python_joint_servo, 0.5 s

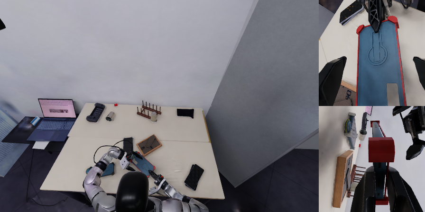R joints -9 -54 55 -26 -69 13 -21, 226 -35 97, 67 75 -1, -15 15 98, 13. L joints -61 55 -51 21 -31 -44 -76, 260 46 142, -22 -82 -53, -60 54 -59, 82. Camera -101 -68 1036, 70 -3 -71, -2 -100 2
right.servo_j([-0.165, -0.942, 0.963, -0.446, -1.199, 0.227, -0.366])
right.gripper.move(0.013)
left.servo_j([-1.065, 0.967, -0.893, 0.370, -0.537, -0.769, -1.333])
left.gripper.move(0.082)

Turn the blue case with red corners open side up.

right.servo_j([-0.176, -0.947, 0.911, -0.353, -0.088, -0.322, -0.321])
right.gripper.move(0.000)
left.servo_j([-1.062, 0.976, -0.898, 0.377, -0.540, -0.775, -1.326])
left.gripper.move(0.083)
